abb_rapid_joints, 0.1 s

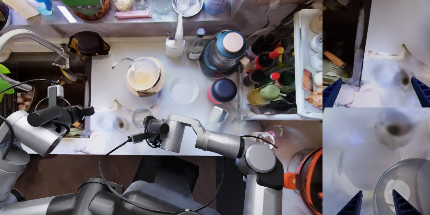R joints -83 -12 82 -90 -78 53 -123, 204 205 269, -21 48 -85, 80 58 13, 44. L joints 50 68 63 -139 82 88 43, 195 462 423, 26 16 -95, 51 -86 -1, 103. Camera 285 108 1149, 4 7 -100, 35 -94 -5
T_ROB_R: MoveAbsJ [-82.8,-12.2,81.7,-90.4,-77.5,53.5,-122.6], vmax, fine, tool0;
T_ROB_R: g_MoveTo 43.9;
T_ROB_L: MoveAbsJ [49.8,68.4,63.3,-139.0,81.8,87.9,42.6], vmax, fine, tool0;
T_ROB_L: g_MoveTo 102.9;

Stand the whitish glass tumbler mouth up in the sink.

T_ROB_R: MoveAbsJ [-83.9,-12.4,82.6,-90.3,-79.0,52.7,-122.6], vmax, fine, tool0;
T_ROB_R: g_MoveTo 44.6;
T_ROB_L: g_MoveTo 103.4;
